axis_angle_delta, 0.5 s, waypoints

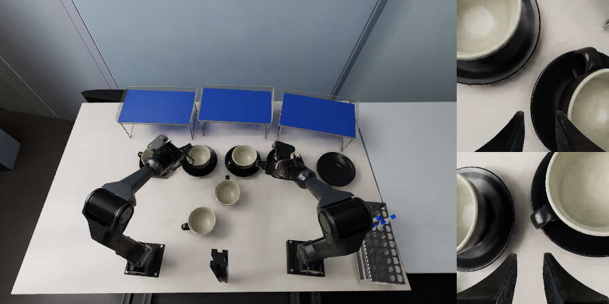R 315 -185 94, 45 15 -88, -20 -95 -26, 23. L 341 184 109, 38 1 -92, 62 -75 24, 23. Camera -129 -18 986, 50 0 -86, 0 -100 0

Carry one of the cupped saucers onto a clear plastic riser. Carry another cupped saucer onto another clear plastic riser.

right position: -2.3 4.8 -2.3; rotation: 0.71 -0.12 -0.69 34.8; gripper: 2.2
left position: -6.1 10.4 -3.2; rotation: -0.55 -0.40 0.73 36.2; gripper: 2.2
